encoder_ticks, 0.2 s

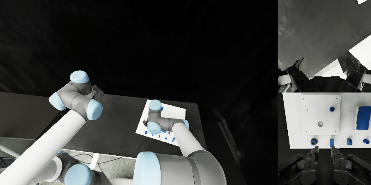R joints -184 -99 137 -128 -90 11, 349 -141 95, 0 0 -100, -27 -96 0, 27. L joints -204 -117 115 -90 -89 18, 336 247 307, 3 0 -100, -68 -74 -2, 85. Camera -127 -43 964, 70 1 -71, 3 -100 3
-47,920,3608,595,1022,2177,27,-279,721,3362,1025,1033,2252,85

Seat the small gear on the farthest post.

16,1006,3605,512,1023,2240,27,-279,721,3362,1025,1033,2252,85
